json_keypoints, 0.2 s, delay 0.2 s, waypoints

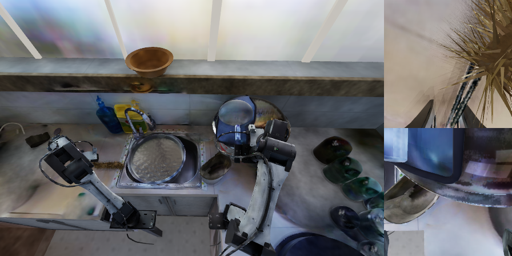R 196 -273 314, 47 2 -88, 0 -100 -2, 98. L 262 582 19, -2 8 -100, -90 -44 -1, 21. Camera -122 -49 887, 62 1 -79, 2 -100 0
{"right": {"points": [139.9, -275.2, 420.4, 196.1, -214.1, 315.6, 195.8, -332.2, 313.0]}, "left": {"points": [264.6, 572.3, 138.1, 243.2, 573.2, 18.3, 280.0, 591.1, 18.9]}}

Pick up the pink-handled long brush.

{"left": {"points": [262.9, 567.5, 129.2, 247.8, 570.6, 9.7, 265.9, 579.2, 9.4]}}
